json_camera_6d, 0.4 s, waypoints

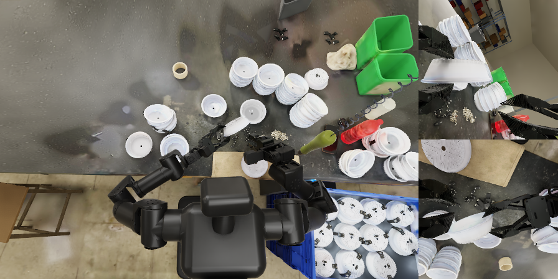R 198 1 1040, -32 -22 92, -19 -94 -29, 15. L 96 -48 1118, 78 -56 29, 53 83 17, 44. Camera 1215, 1 -30 -95
{"right": {"position": [0.198, 0.001, 1.040], "rotation": [-0.930, 0.266, -0.254, -0.188, -0.938, -0.292], "gripper": 0.015}, "left": {"position": [0.096, -0.048, 1.118], "rotation": [0.334, -0.017, -0.942, 0.531, 0.830, 0.173], "gripper": 0.044}}

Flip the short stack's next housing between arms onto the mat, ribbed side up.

{"right": {"position": [0.198, 0.001, 1.040], "rotation": [-0.930, 0.265, -0.254, -0.188, -0.938, -0.292], "gripper": 0.016}, "left": {"position": [0.097, -0.047, 1.117], "rotation": [0.624, 0.634, -0.457, 0.078, 0.531, 0.844], "gripper": 0.000}}
